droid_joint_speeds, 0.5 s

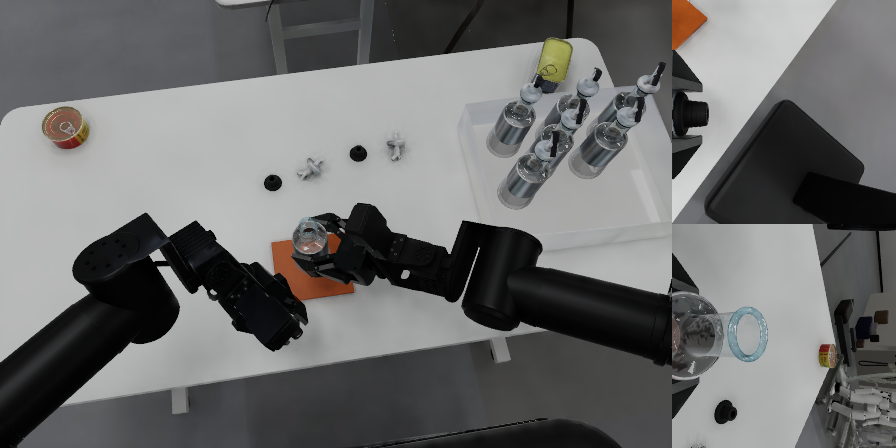R joints -39 -37 80 -91 -47 5 1, 450 40 84, 47 78 -42, 86 -51 0, 58. L joints -40 44 -68 -95 -10 -13 -73, 322 86 75, -31 -40 -86, -61 78 -14, 34. Camera 161 39 879, 37 -6 -93, -15 -99 0

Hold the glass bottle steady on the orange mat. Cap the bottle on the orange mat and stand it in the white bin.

[0.00, 0.00, 0.00, 0.00, 0.00, 0.00, 0.00, 0.84, -0.05, 0.24, 0.01, -0.48, -0.84, -0.31, 0.47, 1.00]
